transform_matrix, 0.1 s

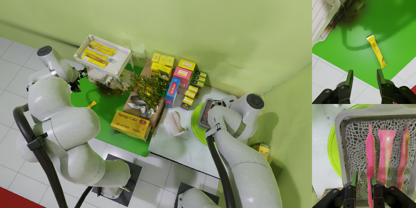R 458 -244 210, 1 1 -100, 100 -7 1, 27. L 384 648 193, -2 -1 -100, -78 -62 2, 49. Camera 107 26 1134, 33 12 -93, 34 -94 0
right matrix: 0.071 0.997 0.011 0.458 0.997 -0.072 0.014 -0.244 0.015 0.010 -1.000 0.210; gripper: 0.027
left matrix: 0.621 -0.783 -0.019 0.384 -0.784 -0.621 -0.010 0.648 -0.004 0.021 -1.000 0.193; gripper: 0.049

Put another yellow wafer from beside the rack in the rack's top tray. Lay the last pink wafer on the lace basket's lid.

right matrix: 0.050 0.999 0.001 0.460 0.999 -0.050 0.002 -0.251 0.002 0.001 -1.000 0.186
left matrix: 0.710 -0.704 0.007 0.358 -0.704 -0.710 -0.001 0.642 0.006 -0.004 -1.000 0.149
